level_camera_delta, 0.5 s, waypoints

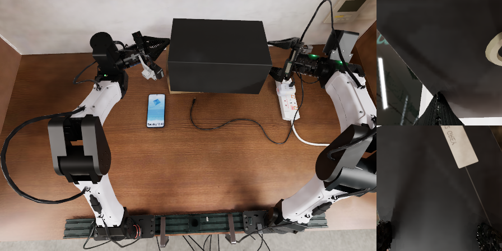R 248 533 443, -81 28 52, -3 86 -51, 71. L -75 497 469, 90 -4 43, 0 100 10, 0. Camera 793, -1 93 36, 100 1 0

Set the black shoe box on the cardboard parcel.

R460480525506485510499 L535505540524521498500
